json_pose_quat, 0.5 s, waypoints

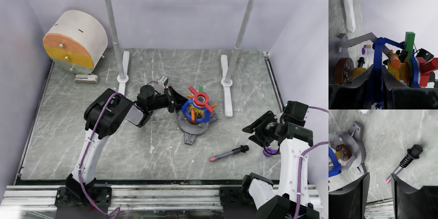R 207 -315 141, 56 12 -82, -59 -64 -49, 36. L 356 -98 108, 27 -96 -1, 1 -1 100, 12. Camera -175 42 954, 51 -4 -86, -1 -100 4
{"right": {"position": [0.207, -0.315, 0.141], "rotation": [0.176, -0.873, 0.387, -0.240], "gripper": 0.036}, "left": {"position": [0.356, -0.098, 0.108], "rotation": [0.698, 0.703, 0.100, 0.096], "gripper": 0.012}}

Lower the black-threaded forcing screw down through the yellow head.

{"right": {"position": [0.185, -0.340, 0.091], "rotation": [0.198, -0.814, 0.515, -0.180]}, "left": {"gripper": 0.000}}
